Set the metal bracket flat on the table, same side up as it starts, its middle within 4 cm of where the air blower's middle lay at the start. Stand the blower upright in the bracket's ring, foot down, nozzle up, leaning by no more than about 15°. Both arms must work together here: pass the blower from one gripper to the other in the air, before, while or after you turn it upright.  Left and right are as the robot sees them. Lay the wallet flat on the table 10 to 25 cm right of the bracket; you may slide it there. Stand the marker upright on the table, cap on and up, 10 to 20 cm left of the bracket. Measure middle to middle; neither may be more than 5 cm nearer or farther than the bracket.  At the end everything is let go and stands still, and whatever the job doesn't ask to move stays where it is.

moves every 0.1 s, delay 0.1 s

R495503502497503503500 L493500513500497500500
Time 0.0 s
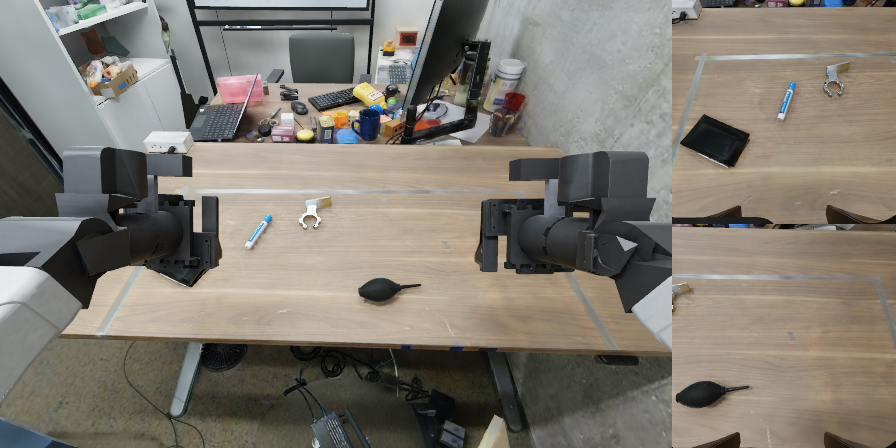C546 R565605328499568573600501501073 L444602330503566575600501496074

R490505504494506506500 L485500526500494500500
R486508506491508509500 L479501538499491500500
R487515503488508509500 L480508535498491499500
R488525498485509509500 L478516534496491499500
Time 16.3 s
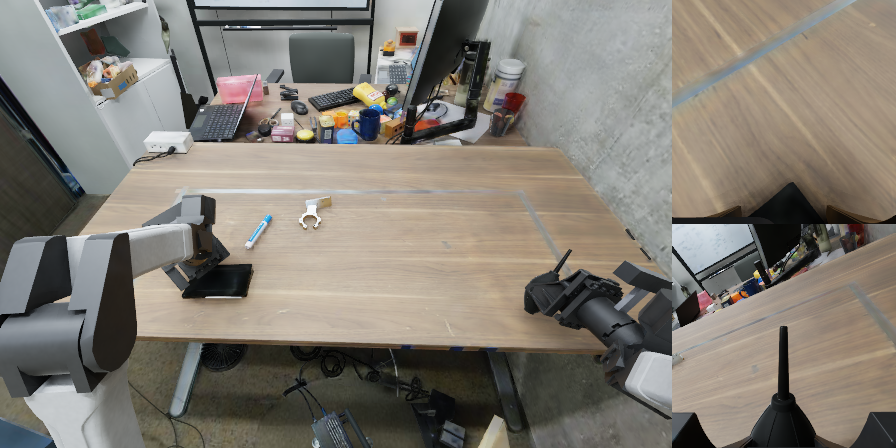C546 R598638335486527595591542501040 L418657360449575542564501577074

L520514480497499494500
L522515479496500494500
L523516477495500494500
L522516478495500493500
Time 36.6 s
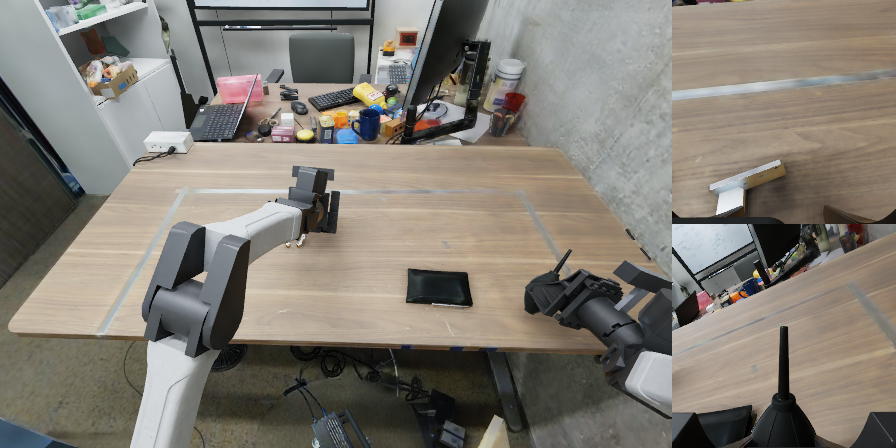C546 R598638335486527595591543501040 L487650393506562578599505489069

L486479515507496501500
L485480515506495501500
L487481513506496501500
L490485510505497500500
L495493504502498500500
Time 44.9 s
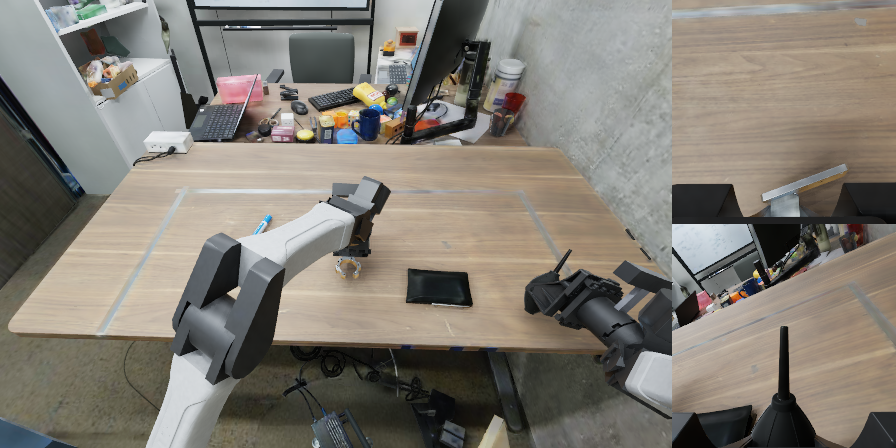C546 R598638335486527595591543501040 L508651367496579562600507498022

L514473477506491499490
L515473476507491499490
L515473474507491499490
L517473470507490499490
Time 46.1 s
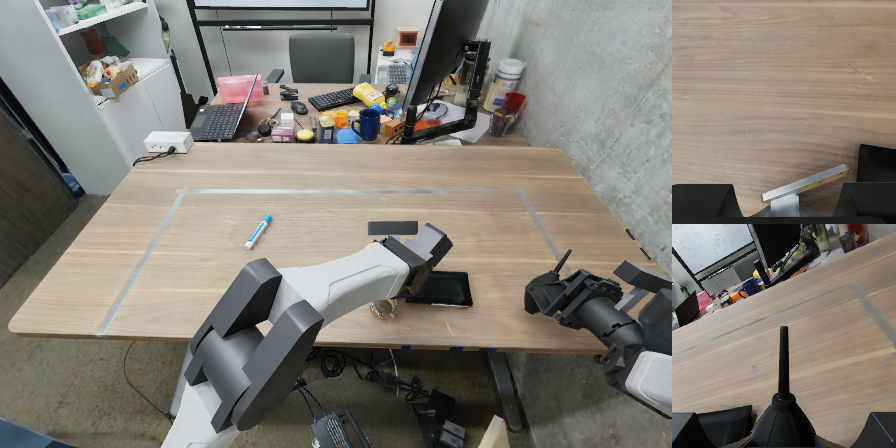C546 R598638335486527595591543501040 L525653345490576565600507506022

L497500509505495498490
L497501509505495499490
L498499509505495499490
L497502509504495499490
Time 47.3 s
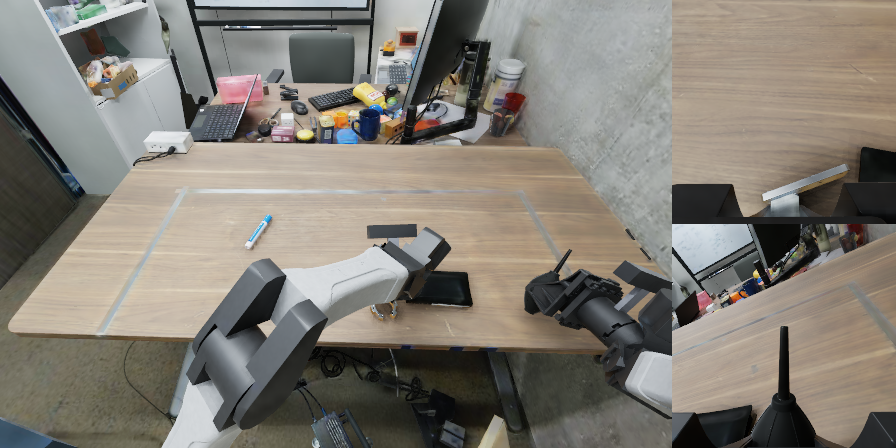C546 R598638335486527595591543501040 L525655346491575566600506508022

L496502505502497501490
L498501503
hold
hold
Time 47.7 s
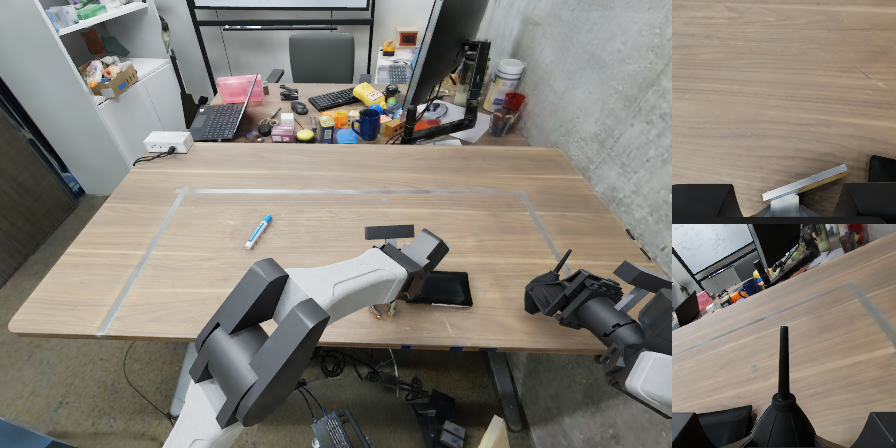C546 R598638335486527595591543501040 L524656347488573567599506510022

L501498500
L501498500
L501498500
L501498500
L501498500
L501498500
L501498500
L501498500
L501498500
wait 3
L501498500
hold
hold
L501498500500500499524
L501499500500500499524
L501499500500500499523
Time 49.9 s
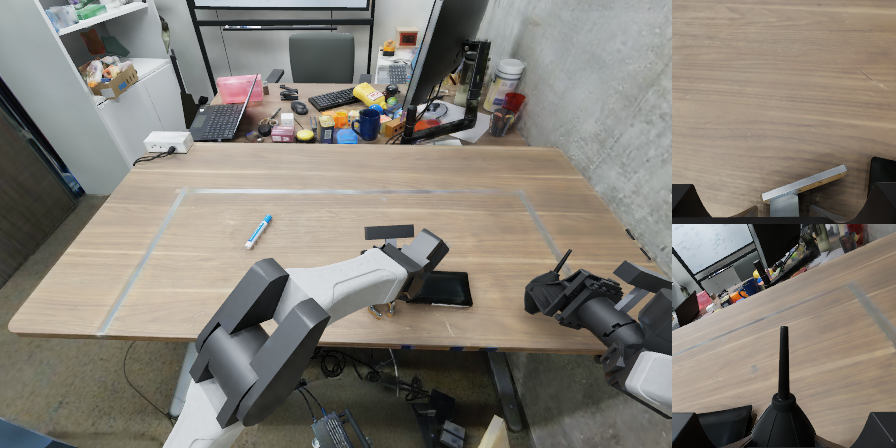C546 R598638335486527595591543501040 L524656348488573567599506511045

hold
R488501504501495500490 L502485497
R475503507502491499490 L503470494501500498500
R464504510504486499490 L504456492502500497500
R467504509504487499490 L502457490502500498500
R464505506505486498490 L500455481500504498500
R460504504506484498490 L500458471498507499500
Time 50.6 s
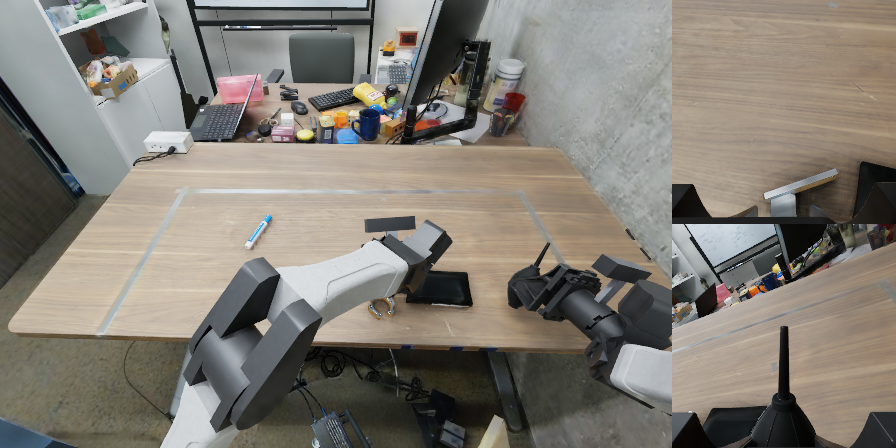C546 R589637338476525594590541512040 L524649348489572568599504512045

R462504503506485498490 L500467469496508500500
R461503501507484497490 L502468467497511499500
R462502500508484497490 L504469469498514498500
R462501499508484497490 L504469471500515497500
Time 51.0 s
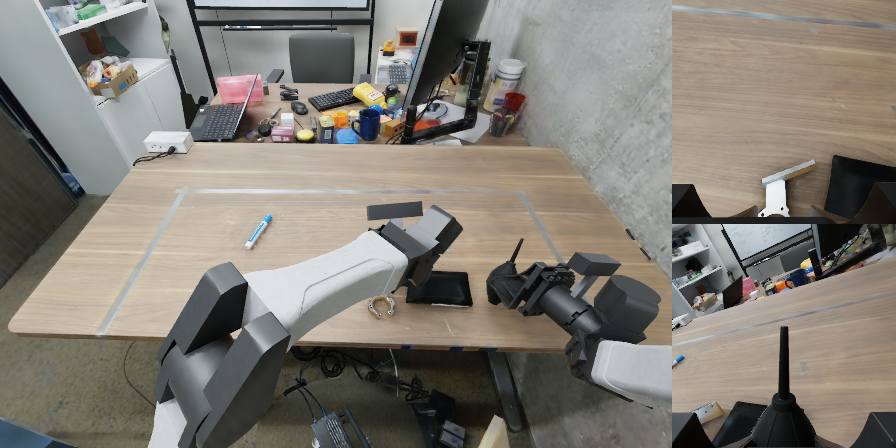C546 R578637340463521591588539527040 L526637343496571570600498507045

R458501498508483497490 L506462471502517495500
R458501496509483496490 L507457470504519494500
R460501495509483497490 L508459471504519494500
R459502492509483497490 L508459470506520494500
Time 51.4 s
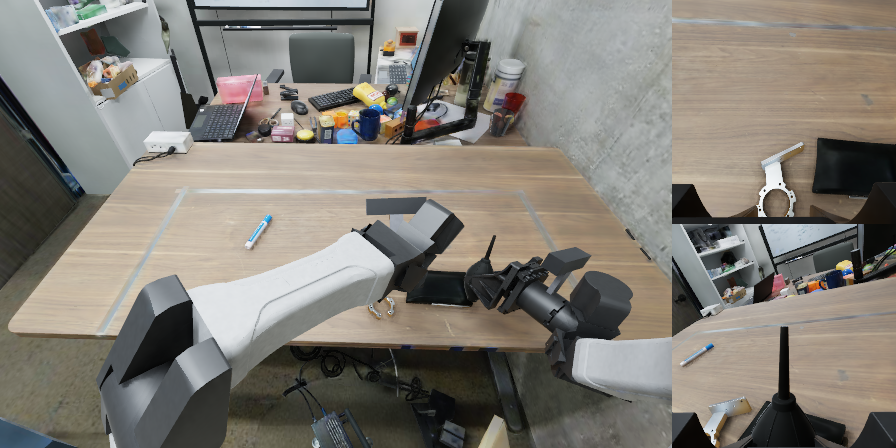C546 R566636340450515585583534543040 L526626336508570571600494495045

R458503490509482497490 L507461469506521494500
R461502489508484497490 L505468470505519495500
R459503487509483497490 L504473471506518496500
R457503485509482497490 L502479472506517497500
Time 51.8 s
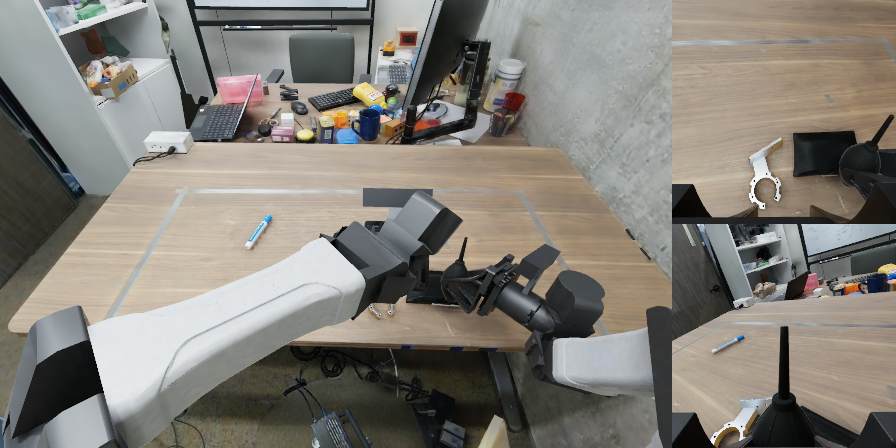C546 R554636339437511577576528559040 L527614329523565573597487480045

R462504485508484498490 L501487474505516499500
R461505482508483498490 L502492482503512500500
R462505480509482498490 L503496489502508500500
R465505481509484498490 L503500492501506500500
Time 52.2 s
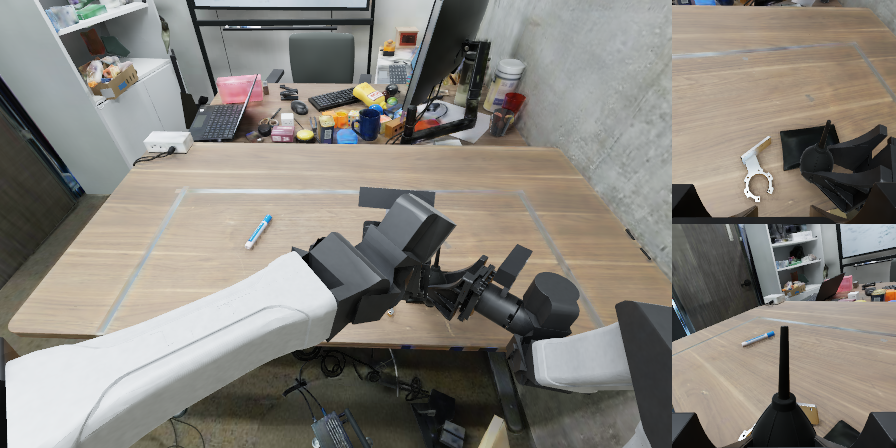C546 R542636335425507566566523572040 L527609324532561572594486470045

R464499478512483498490 L502501492501505501500
R464493476515482497490 L501502491501505501500
R473493481513486498490 L501502491501505501500
R484496487509491498490 L501501492500504501500
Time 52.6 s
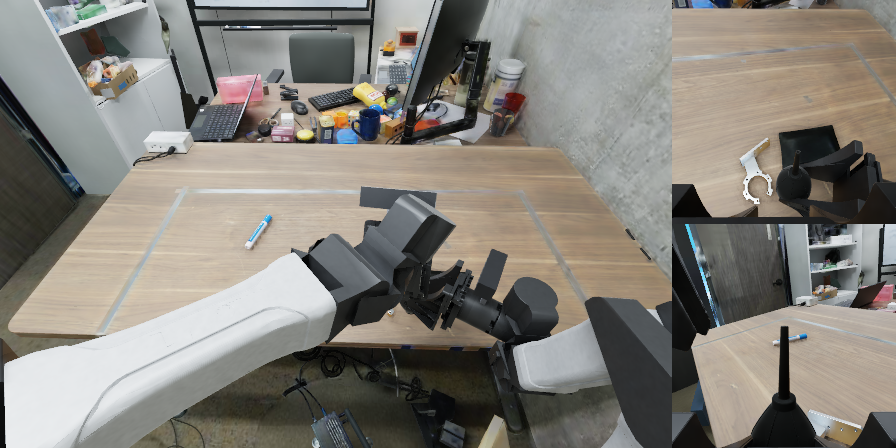C546 R532636331416503555554516582040 L527609324533560573594486469045

R495500493505496499490 L501497496
R498503494503498499490 L504503508
R499503495 L505510517
R499504495 L507515522500498500500
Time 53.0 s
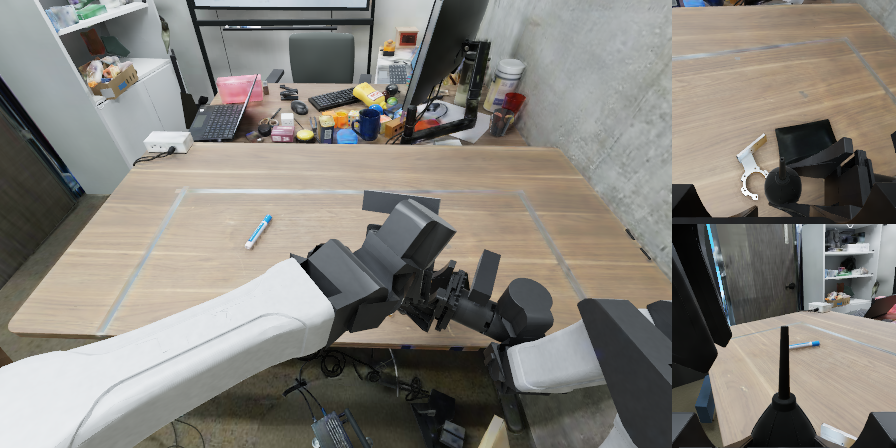C546 R528634328413500549549509587040 L528609322536560571593487464045

R499504496 L507520524
R499503497 L506525524498497503500
R500503498 L506523522498498503500
L506515520499498502500
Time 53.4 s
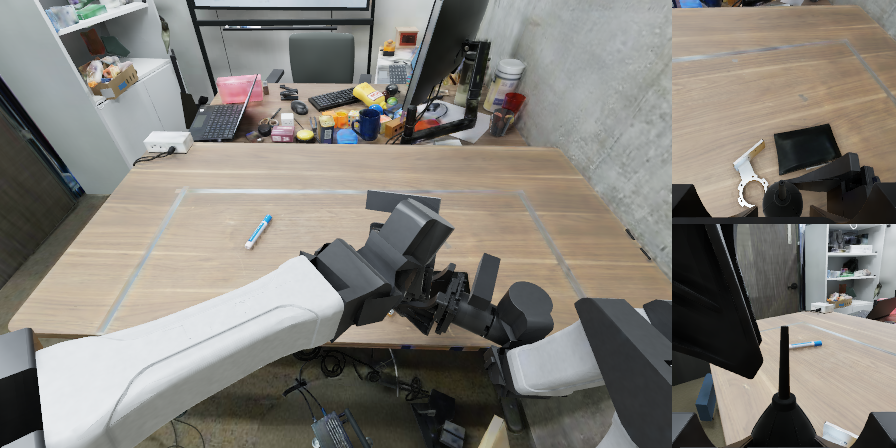C546 R527634327412500548548508587040 L530613326536560571593487465045

L507510518
L509508517500499499500
L509510516
L509513516500500500500
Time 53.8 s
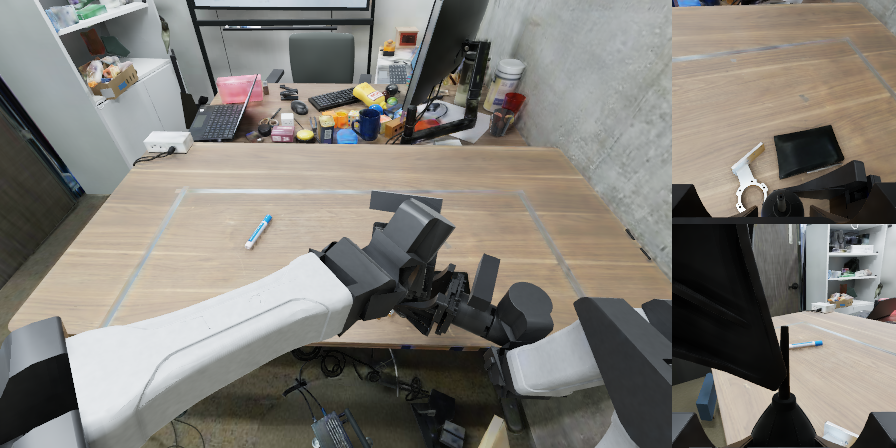C546 R527635327412500548548507588040 L531615328536560571592487464045

L508513515
L506512514
L504511512
L503510512
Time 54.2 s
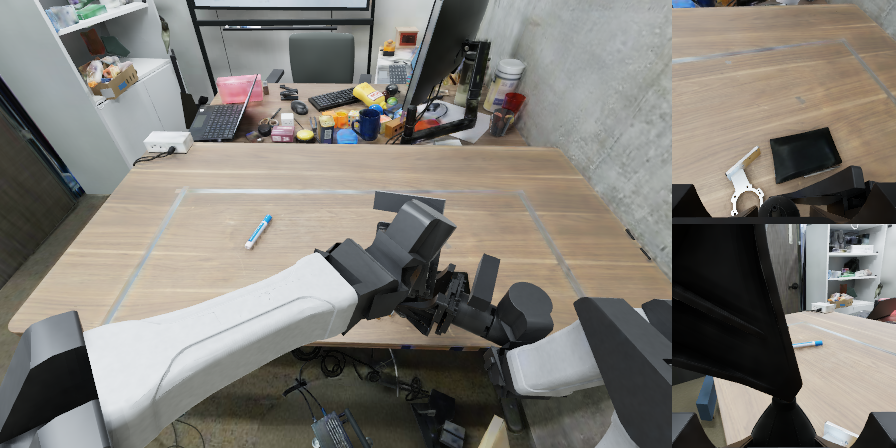C546 R527635327412500548548507588040 L533616329538559571592487463045

L502510511
L502510511
L501510511
L501510509
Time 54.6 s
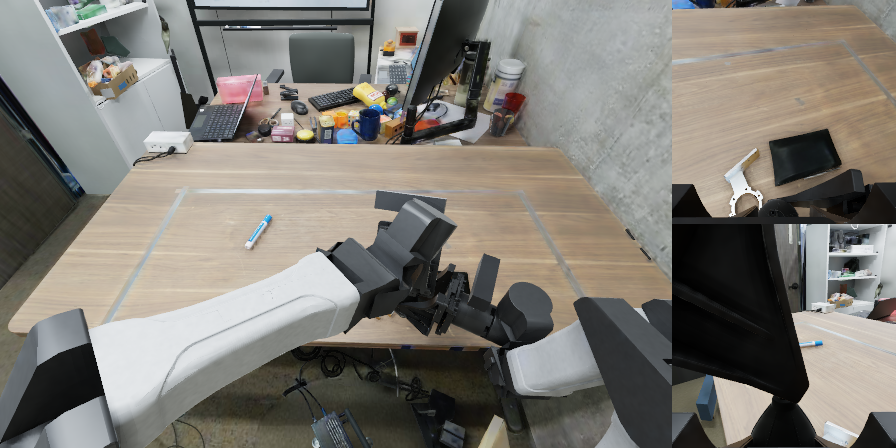C546 R527635327412500548548507588040 L533616329538559571592487463045

L499506505
L500501502
L501497500
L501498500
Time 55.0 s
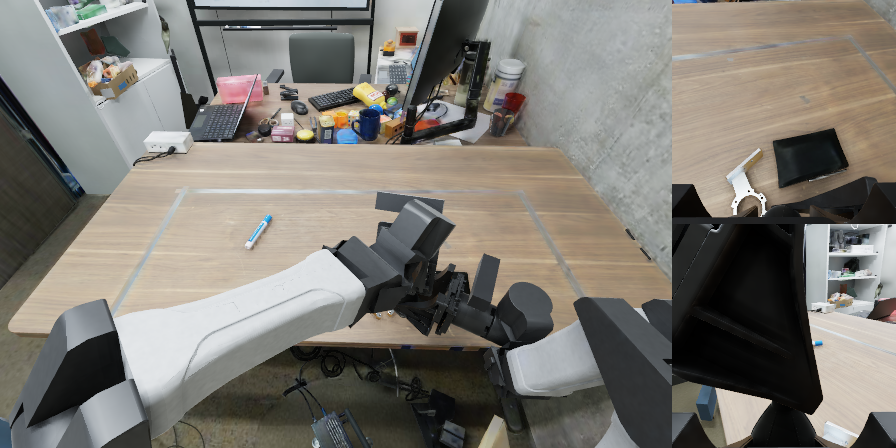C546 R527635327412500548548507588040 L533619332536560571592488464045

hold
hold
L499501499
L499501499
L499501499
L499501499
L499501499
hold
hold
L499501499
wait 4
L499501499499500500460
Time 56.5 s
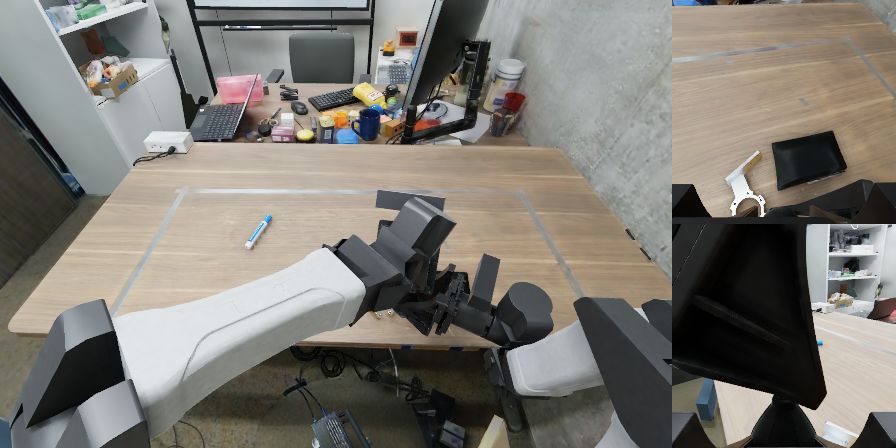C546 R527635327412500548548507588040 L534618332536560571592487464045

L499501499499500500460
L499501499499500500468
L500501499500500500490
hold
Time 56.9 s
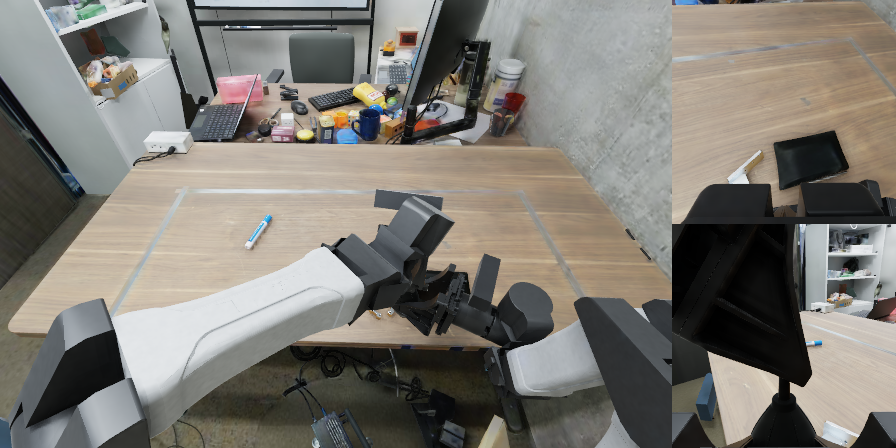C546 R528635327412500548548508587040 L533618332536560571593487464000

hold
hold
R500500500500500500535
R500500500500500500535
R500500500500499500531
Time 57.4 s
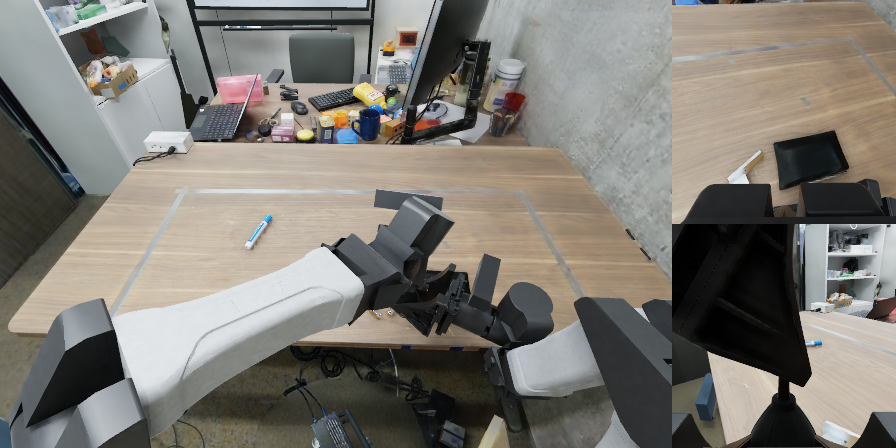C546 R528635327412500548548508587054 L533618332536560571593487464000

R500500500500499500509
hold
hold
hold
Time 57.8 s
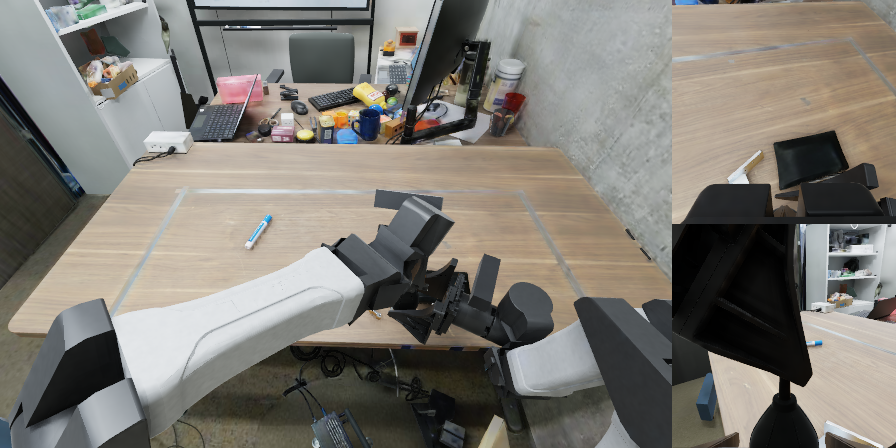C546 R528635327412500548548508588075 L533618332536560571593487464000

R513495496501501500500
R527491493503502500500
R529490492503502500500
R532492487503502499500
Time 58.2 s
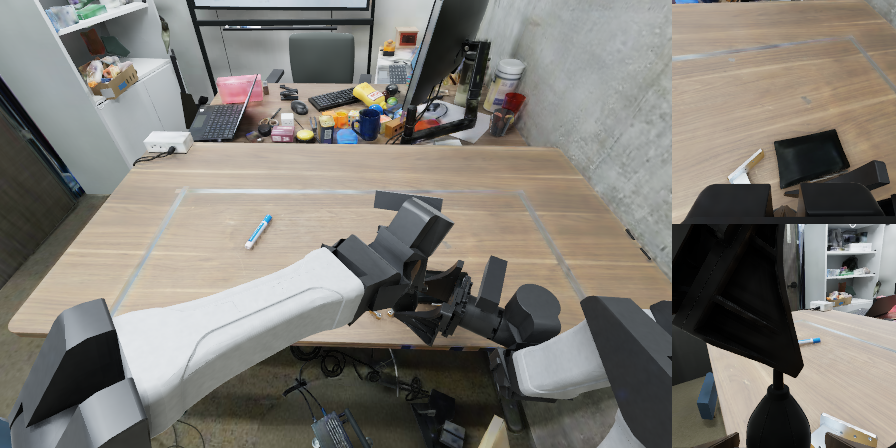C546 R532635326413501549549509587074 L533619332535561571593488464000

R531493483503500499500
R523494485503499499500
R528494491504501499500
R531491496505503498500
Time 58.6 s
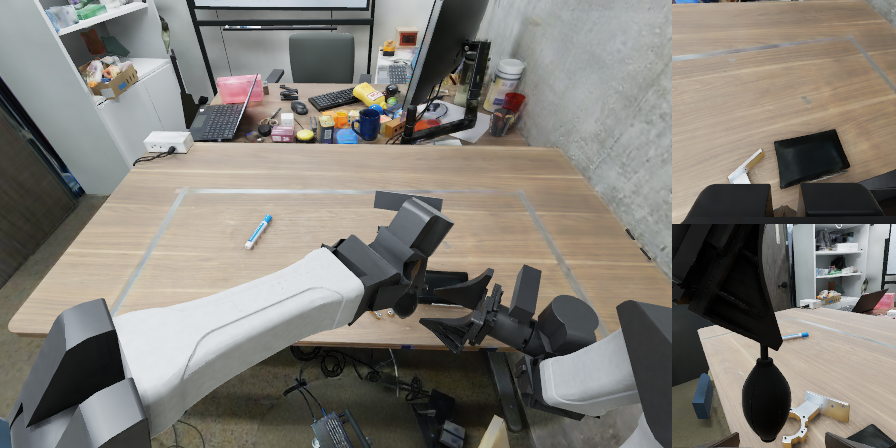C546 R542636323415501552552511585074 L533619332535561571593488464000

R532491498506503498500
R537488505507506496500
R536485510509507495500
R530485512509506495500
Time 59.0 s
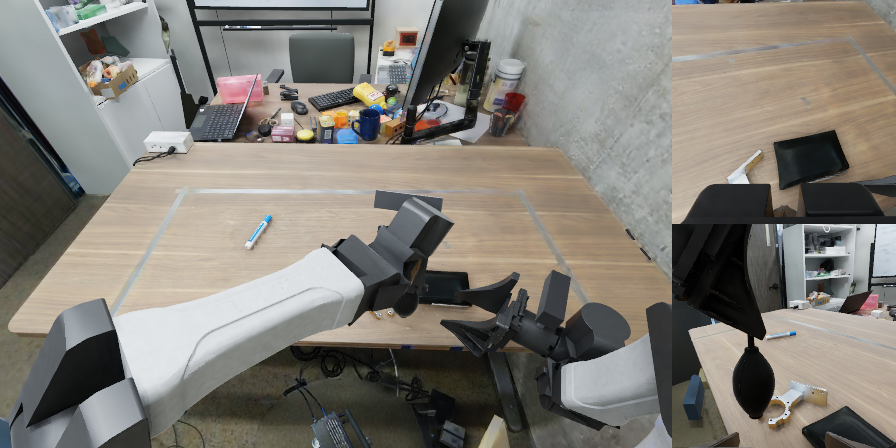C546 R552635323417501557556510582074 L533618332536560571593487464000

R520485510508504496500 L491505504502501503500
R509488505506501497500 L484510508504503506500
R504490503505500497500 L480511510506504508500
R504490504505500497500 L483503510506504506500
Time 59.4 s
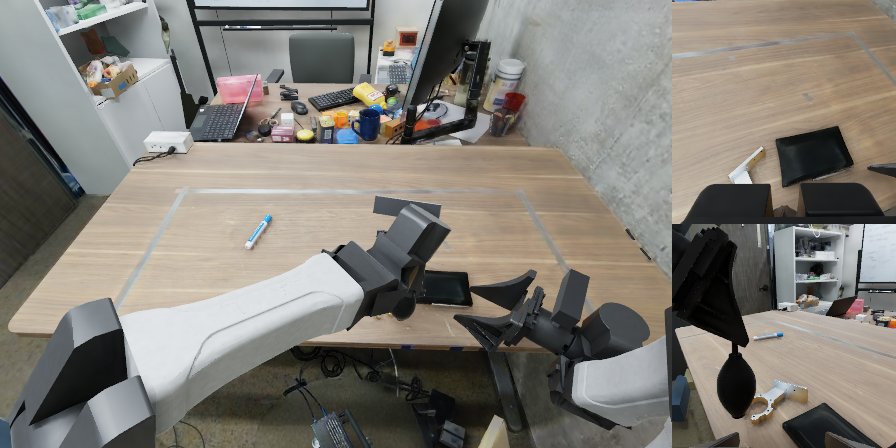C546 R558634324420500560560506580074 L532623332535561571592490463000

R504490504505501497500 L486495514508504504500
R504490504505501497500 L490490514509504502500
R504490504504501498500 L492490513509504502500
R503493504503501498500 L492490512509504502500
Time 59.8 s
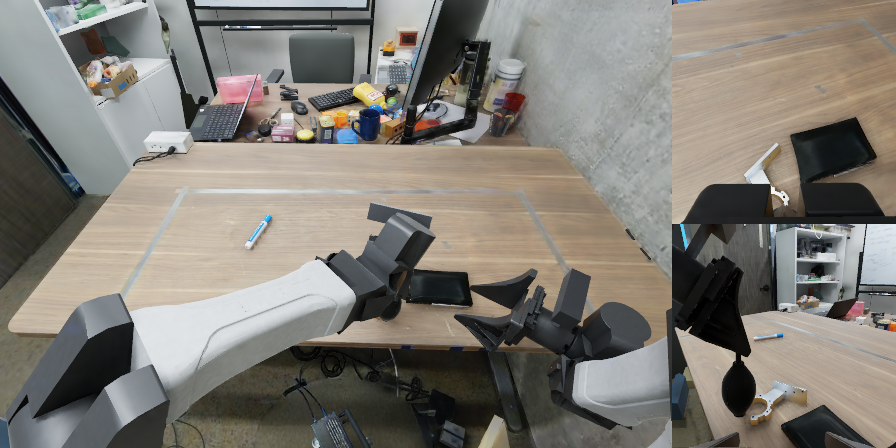C546 R558633325420500560560503580074 L528627334533561572592497461000

R502497502 L494487510508504501500
L497486511508503500500
L499484512508503499500
L501484514508502498500
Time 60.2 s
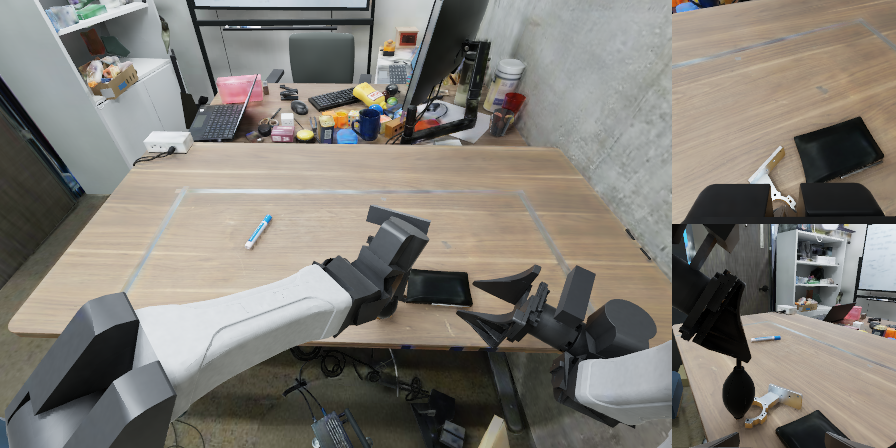C546 R559631325420500561561500580074 L527628336534559573591499458000

L500486513507502499500
L498489510506501500500
L497492507504501500500
L496494505503501501500
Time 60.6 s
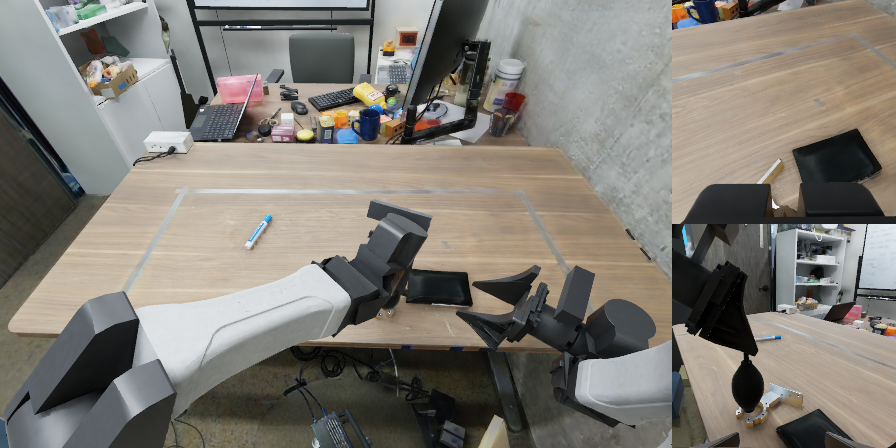C546 R559632325420500561561500580074 L528626338537554576590499457000

L495495504
L495494504
L496494504
L497495502
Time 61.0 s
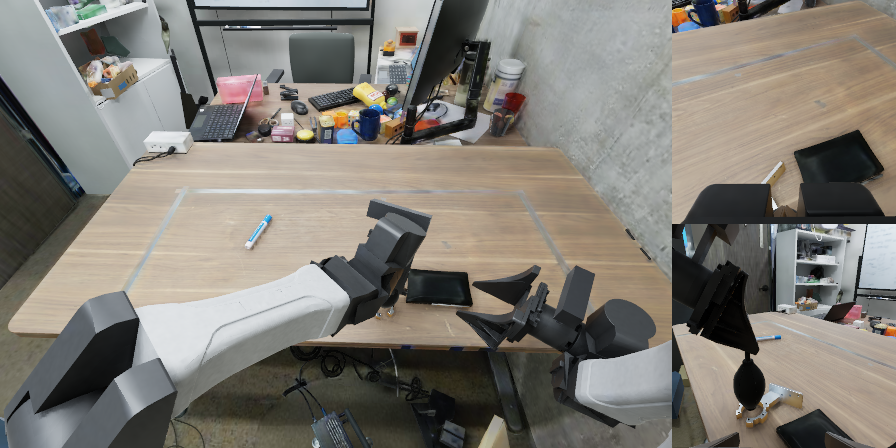C546 R559632325420500561561500580074 L528626339537554576590500457000

L499495501
L500495500
L501495499
L501496500
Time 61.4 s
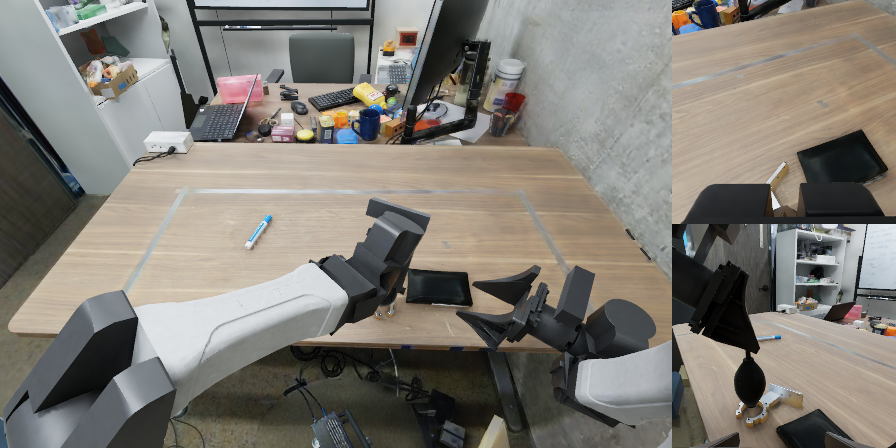C546 R559632325420500561561500580074 L527626339536553576590501456000

L500497500
hold
hold
hold
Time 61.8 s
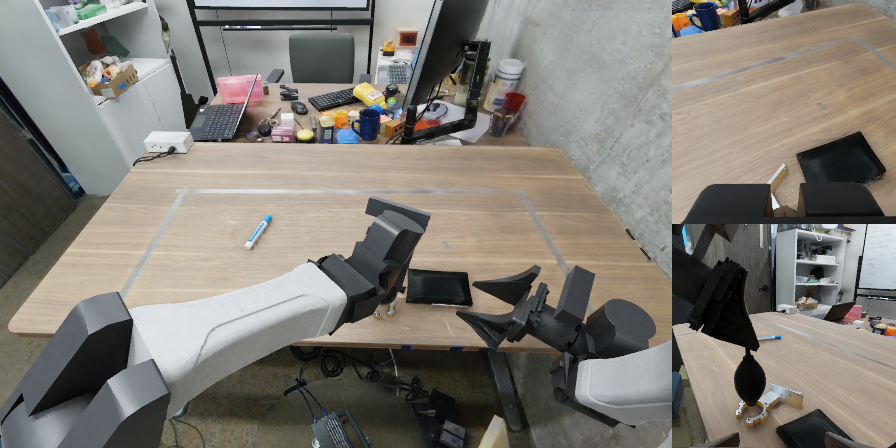C546 R559632325420500561561500580074 L527625339537553577590501456000

L500509500499500500500
L500518500498500501500
L500521500
L500522500
L500520501
L500519501499500501500
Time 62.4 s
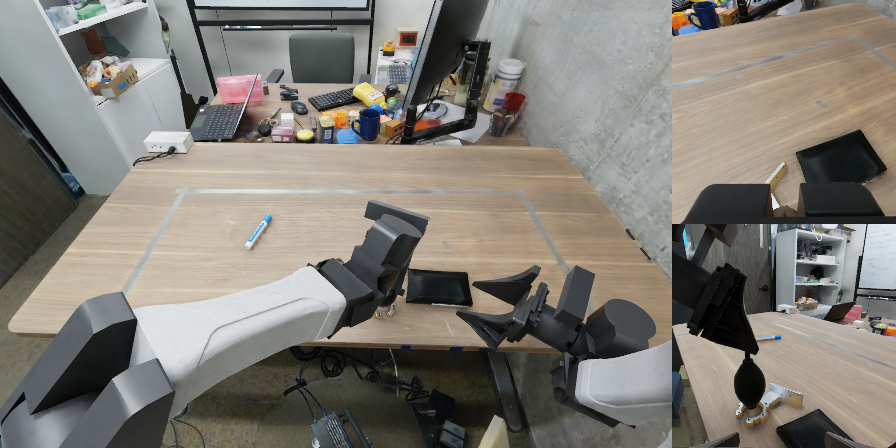C546 R559632325420500561561500580074 L527626339537552577590501456000

L500518501
L500518501
L500516501498499502536
L500515501498499502536
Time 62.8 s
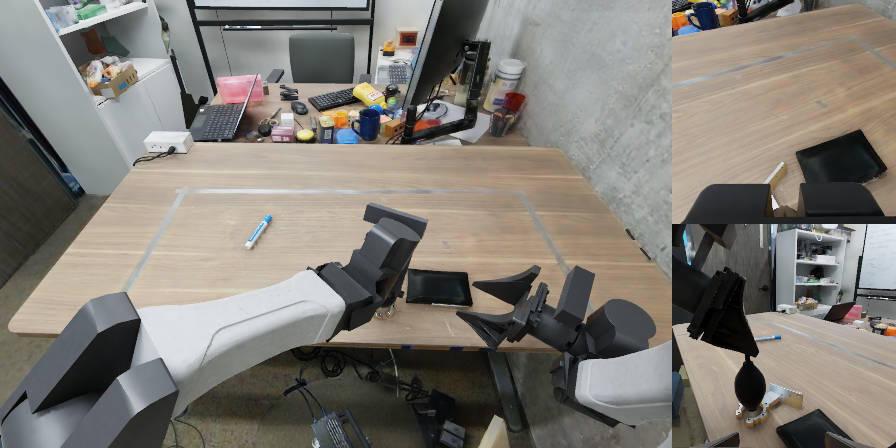C546 R559632325420500561561500580074 L527627339538551577590500456003

L500516501498499502529
L499516500497500502507
L498515499497500503500
L498510498498500502500
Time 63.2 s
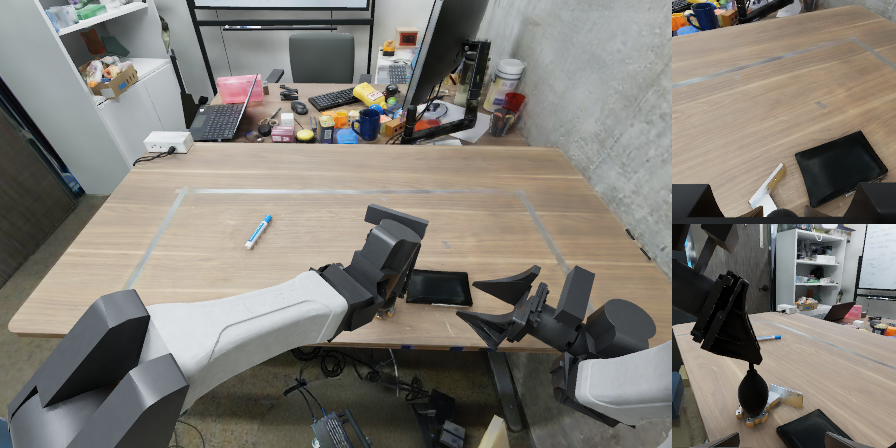C546 R559632325420500561561500580074 L528629340538552577590500456036

L498505498
L499502498
L494485484499499500500
L488467470500498500500
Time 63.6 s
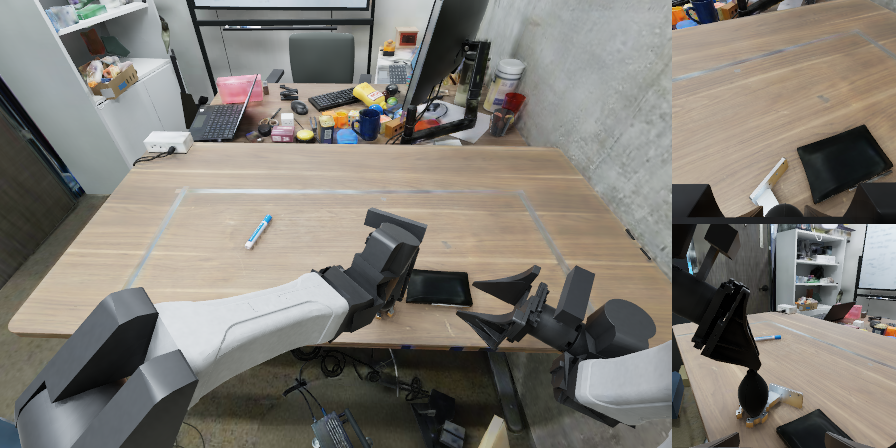C546 R559632325420500561561500580074 L527631339537553576590501456036

L476465467498499502500
L466461470498498502500
L458474483496498504508
L452495489492499508508
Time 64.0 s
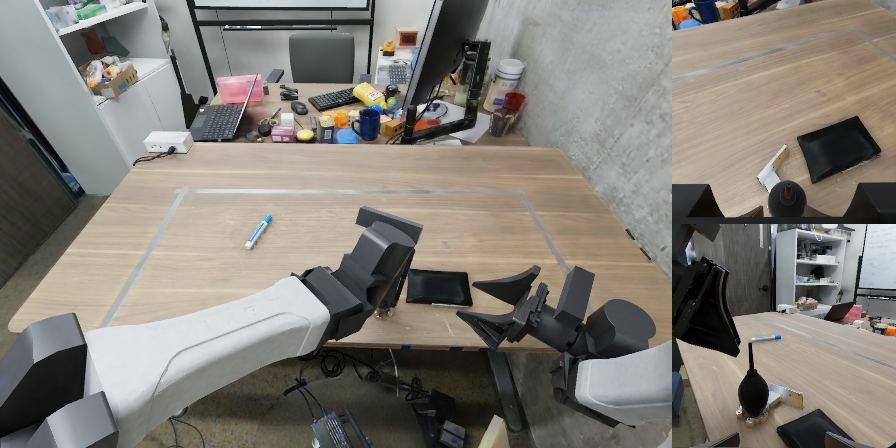C546 R559632325420500561561500580074 L522623333537554575589501455037

L450511493489499511505
L452516498486501513500
L457513501486503512500
L460508506486503510500
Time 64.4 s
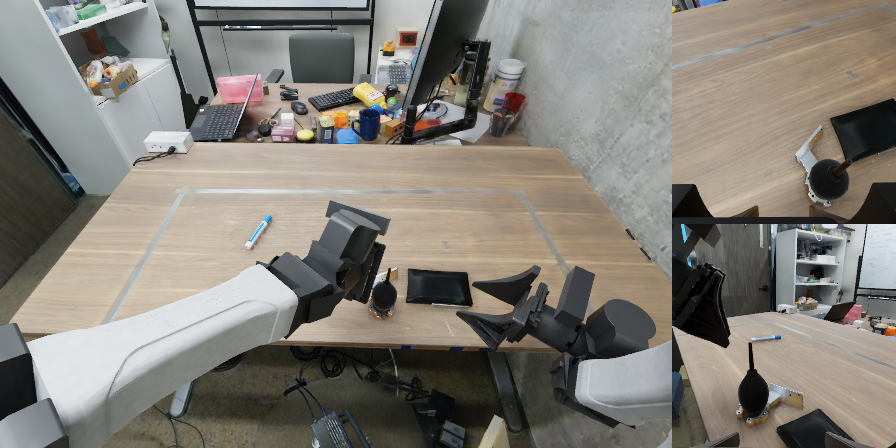C546 R559632325420500561561501580074 L507627334528565571591505459044

L462503513488503508500
L465503515488503507500
L465505514487504506500
L475502508490504504500
